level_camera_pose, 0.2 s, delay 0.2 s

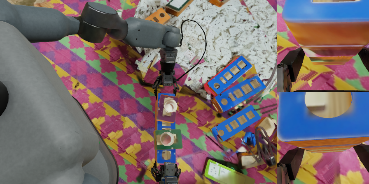R 117 1034 -48, 2 85 53, 100 0 -3, 77. L 126 1035 241, -2 64 -77, -100 0 3, 77. Camera 1126, 0 97 26, 100 0 0
R529758238502585553600500497077 L532759310498564423400500503077

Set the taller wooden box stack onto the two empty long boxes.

R529759238502585553600500496092 L532759309497564423400500504092
